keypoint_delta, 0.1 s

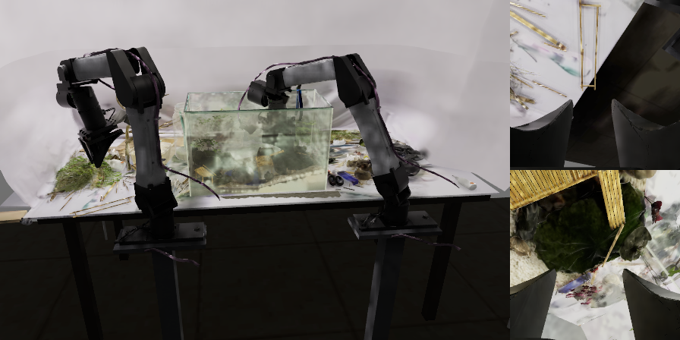R 118 469 1266, 9 95 31, 12 -32 94, 72. L -443 431 1044, 21 98 7, 60 -7 -80, 42. Camera 578, 0 40 91, 100 0 0

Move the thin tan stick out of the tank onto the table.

R509491508503501502489495511 L500500500502500496497501503
